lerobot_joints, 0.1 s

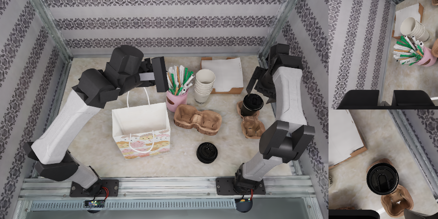R joints -13 95 97 -74 5 16, 312 -383 204, 29 -16 -94, -49 -87 0, 74. L joints -48 89 119 -64 -15 54, 308 85 402, 74 -41 -54, -64 -15 -76, 0. Camera -164 2 955, 50 1 -87, -1 -100 -1
{"right_j1.pos": -12.8, "right_j2.pos": 94.7, "right_j3.pos": 97.0, "right_j4.pos": -73.8, "right_j5.pos": 5.1, "right_j6.pos": 15.5, "right_grip.pos": 100, "left_j1.pos": -47.7, "left_j2.pos": 88.7, "left_j3.pos": 118.6, "left_j4.pos": -63.8, "left_j5.pos": -15.2, "left_j6.pos": 53.7, "left_grip.pos": 0}

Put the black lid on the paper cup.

{"done": true}
